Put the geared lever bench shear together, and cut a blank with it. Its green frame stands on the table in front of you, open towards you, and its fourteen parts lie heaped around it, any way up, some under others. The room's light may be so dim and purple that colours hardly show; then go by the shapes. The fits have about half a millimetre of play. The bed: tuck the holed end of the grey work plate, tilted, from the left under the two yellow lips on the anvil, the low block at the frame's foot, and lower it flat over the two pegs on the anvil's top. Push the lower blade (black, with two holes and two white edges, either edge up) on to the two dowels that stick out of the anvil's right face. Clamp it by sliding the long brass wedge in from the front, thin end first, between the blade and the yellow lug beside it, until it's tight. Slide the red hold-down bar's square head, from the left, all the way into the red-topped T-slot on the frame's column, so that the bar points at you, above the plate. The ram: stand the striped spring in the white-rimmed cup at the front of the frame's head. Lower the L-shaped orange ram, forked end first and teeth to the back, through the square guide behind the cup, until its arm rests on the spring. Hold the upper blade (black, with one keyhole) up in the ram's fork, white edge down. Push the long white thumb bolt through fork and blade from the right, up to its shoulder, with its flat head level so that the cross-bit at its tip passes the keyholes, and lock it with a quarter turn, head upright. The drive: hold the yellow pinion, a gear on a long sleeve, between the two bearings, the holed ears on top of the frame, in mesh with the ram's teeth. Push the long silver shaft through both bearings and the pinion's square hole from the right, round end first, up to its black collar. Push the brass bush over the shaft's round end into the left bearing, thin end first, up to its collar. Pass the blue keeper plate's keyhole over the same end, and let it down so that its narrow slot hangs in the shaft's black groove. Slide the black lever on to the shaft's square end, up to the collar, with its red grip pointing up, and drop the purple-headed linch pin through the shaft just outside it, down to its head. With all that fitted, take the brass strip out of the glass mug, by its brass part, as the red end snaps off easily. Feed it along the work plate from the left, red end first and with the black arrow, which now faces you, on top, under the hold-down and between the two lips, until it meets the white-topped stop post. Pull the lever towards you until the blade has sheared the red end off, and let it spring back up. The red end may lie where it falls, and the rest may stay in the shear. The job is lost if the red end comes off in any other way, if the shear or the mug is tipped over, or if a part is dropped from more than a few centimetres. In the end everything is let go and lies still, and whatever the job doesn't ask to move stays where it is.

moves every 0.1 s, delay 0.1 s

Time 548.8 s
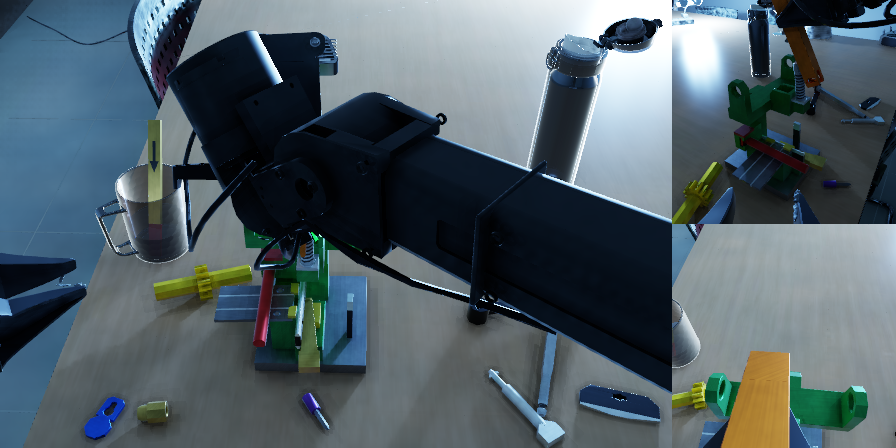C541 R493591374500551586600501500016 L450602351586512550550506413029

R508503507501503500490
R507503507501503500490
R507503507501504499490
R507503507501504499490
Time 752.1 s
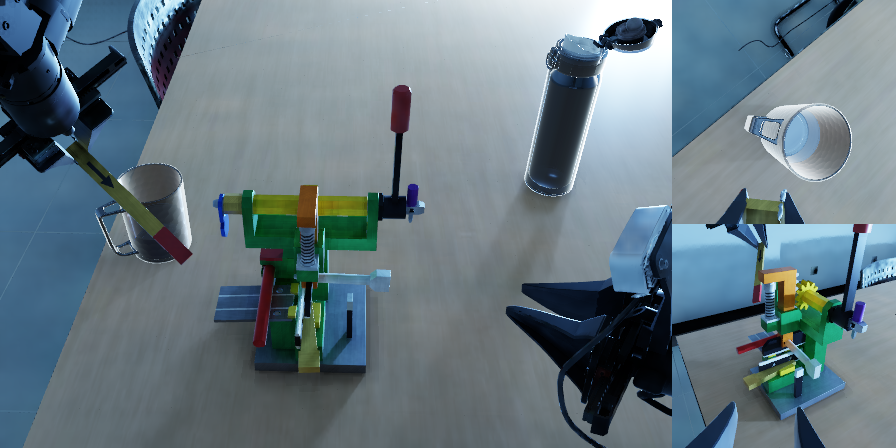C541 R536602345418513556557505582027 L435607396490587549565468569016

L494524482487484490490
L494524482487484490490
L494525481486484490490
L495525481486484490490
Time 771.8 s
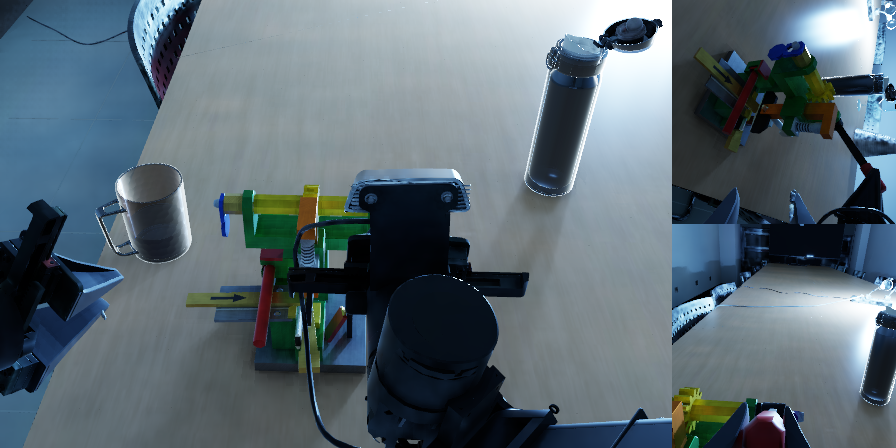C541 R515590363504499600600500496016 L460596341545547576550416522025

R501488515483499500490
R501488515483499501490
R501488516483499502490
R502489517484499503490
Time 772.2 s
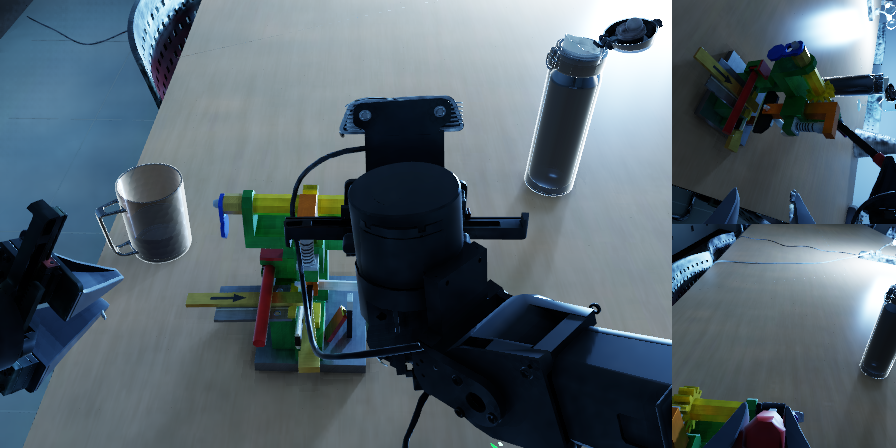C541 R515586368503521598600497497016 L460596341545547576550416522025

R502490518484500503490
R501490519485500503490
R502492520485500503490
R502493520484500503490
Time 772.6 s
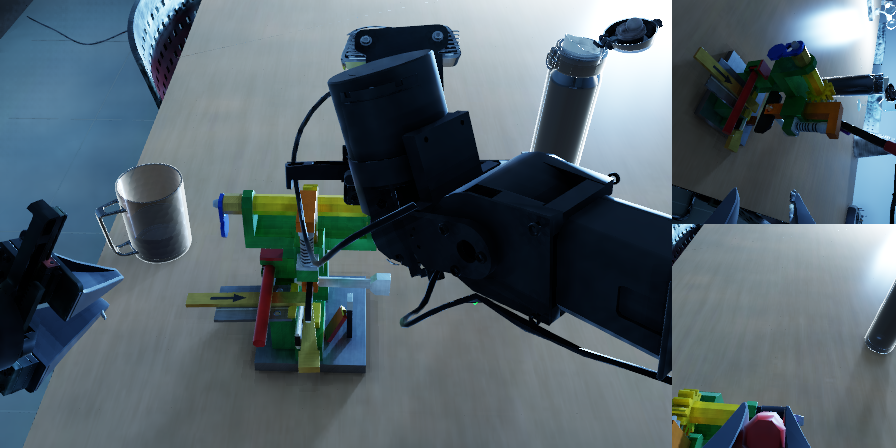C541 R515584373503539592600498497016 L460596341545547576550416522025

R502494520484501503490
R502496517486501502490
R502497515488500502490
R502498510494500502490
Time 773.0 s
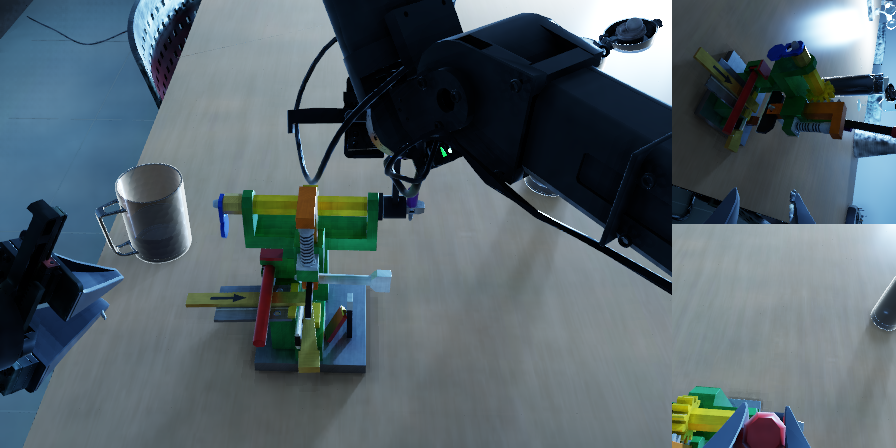C541 R515583380503558581600498498016 L460596341545547576550416522025

R501498505498501502490
R501498503500501502517
R502498503501501502517
R502498503501501502514
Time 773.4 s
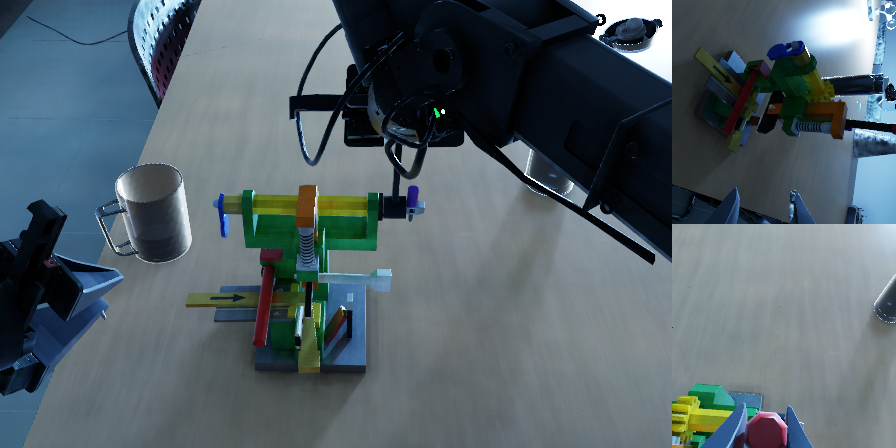C541 R516583381504560580600498497030 L460596341545547576550416522025

R501496503
R500495502
R500497502
hold
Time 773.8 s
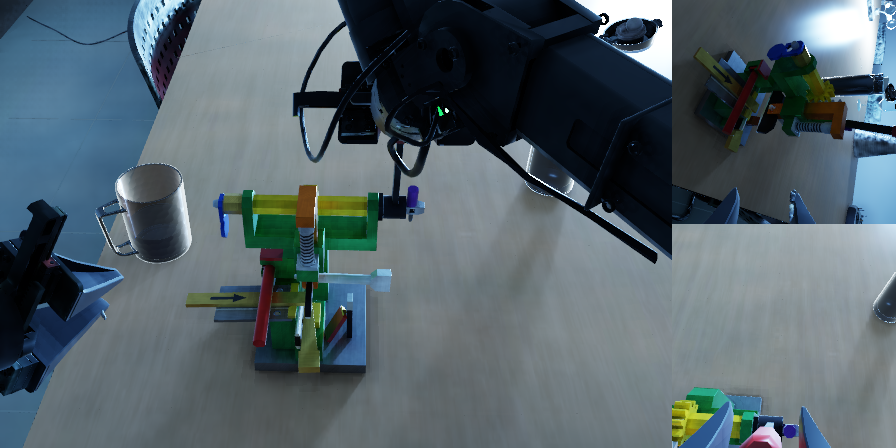C541 R516583381503560580600500496031 L460596341545547576550416522025

R499492490
R499484478
R500479471
R503477472
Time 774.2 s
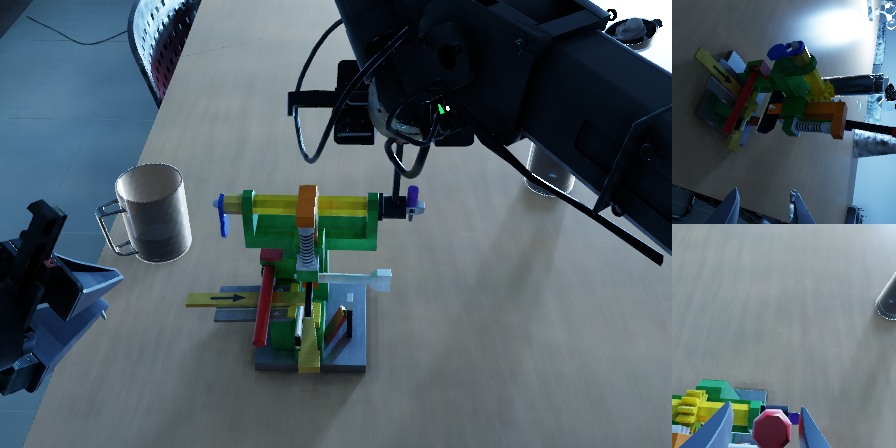C541 R515578376502560580600501497031 L460596341545547576550416522025

R504487483
R504496492
R504500497
R503500498
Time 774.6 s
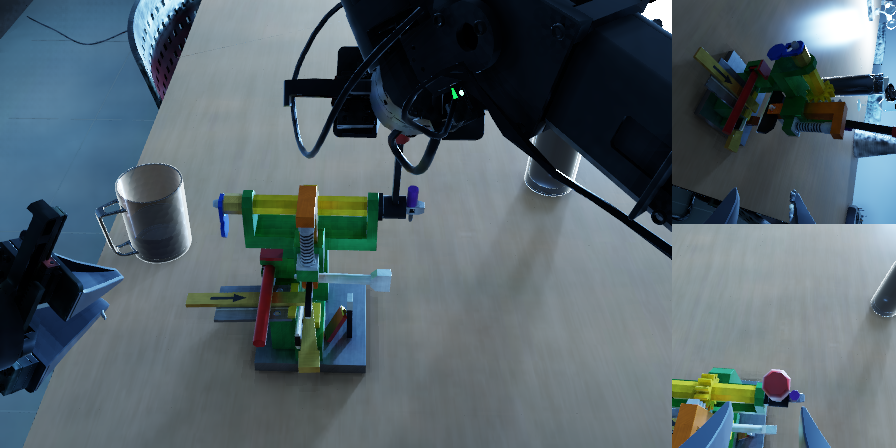C541 R515575372502560580600501497031 L460596341545547576550416522025

R503500498
R503500498
R502499498
hold
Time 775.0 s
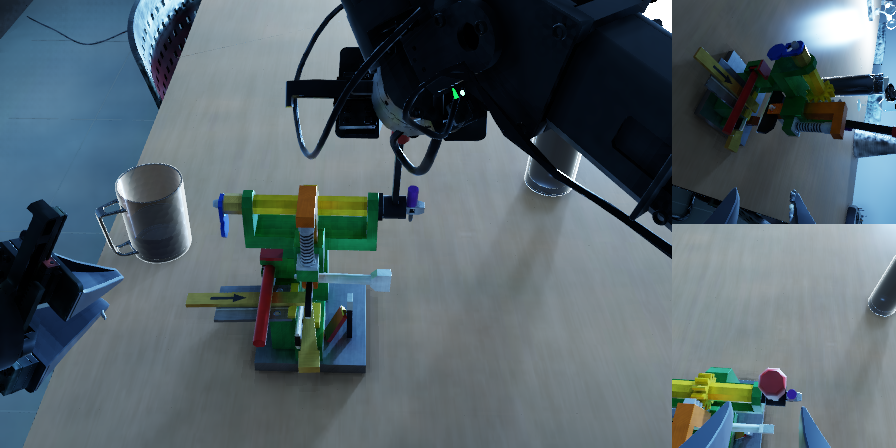C541 R516575371503560580600500496031 L460596341545547576550416522025

hold
hold
hold
hold
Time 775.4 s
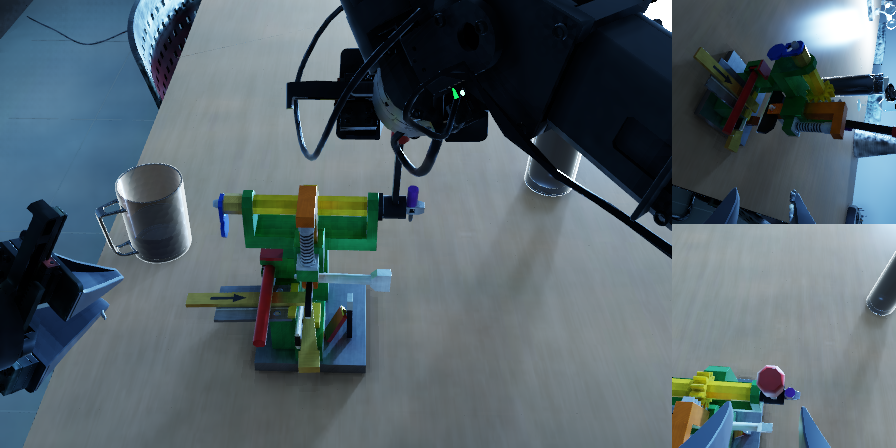C541 R516575371503560580600500496031 L460596341545547576550416522025

hold
hold
hold
hold
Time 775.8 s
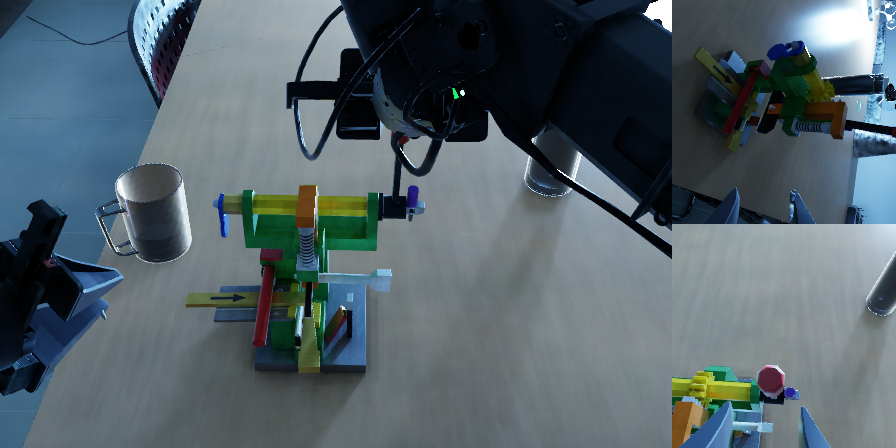C541 R516575371503560580600500496031 L460596341545547576550416522025

hold
hold
hold
hold
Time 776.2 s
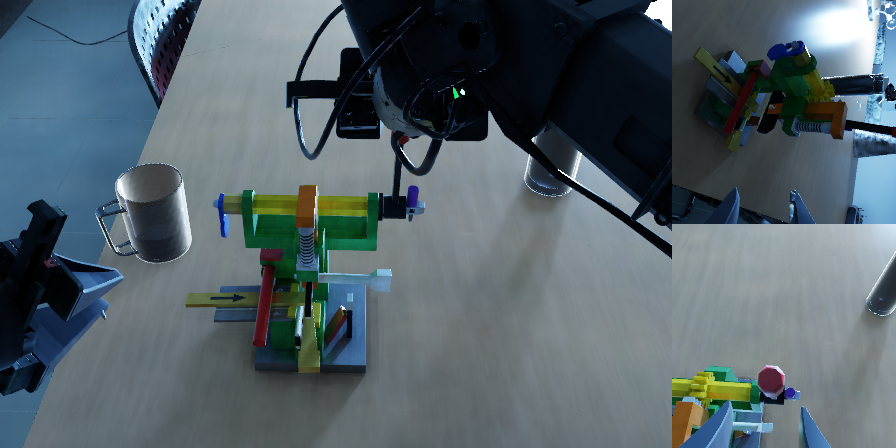C541 R516575371503560580600500496031 L460596341545547576550416522025

hold
hold
hold
hold
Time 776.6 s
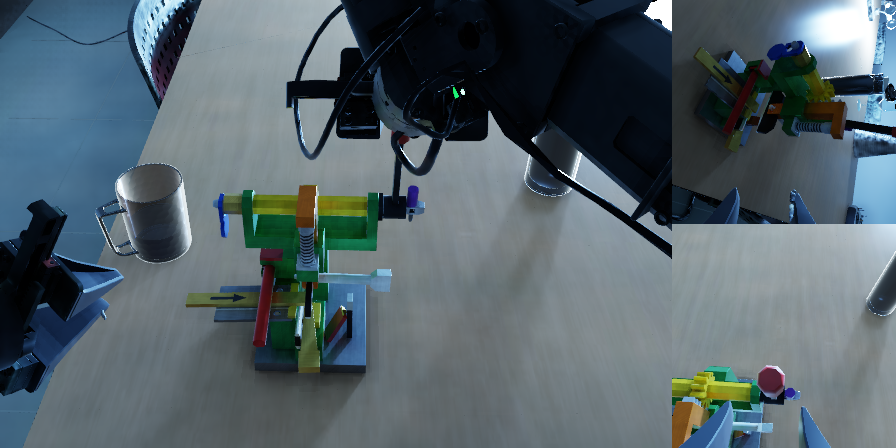C541 R516575371503560580600500496031 L460596341545547576550416522025

done
